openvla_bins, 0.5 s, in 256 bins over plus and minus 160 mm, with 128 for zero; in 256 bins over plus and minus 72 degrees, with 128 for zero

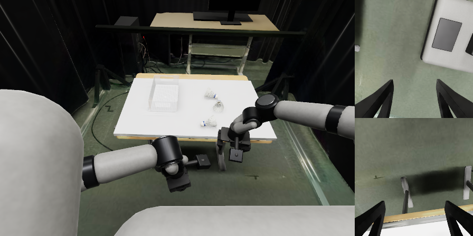R 210 126 700, -1 70 71, -98 -16 15, 71. L 8 220 605, 16 66 73, 24 69 -68, 51. Base. Camera 693, 0 -70 -71

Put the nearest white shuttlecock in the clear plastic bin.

128 128 128 128 128 128 203 128 128 128 128 128 128 146 148 121 128
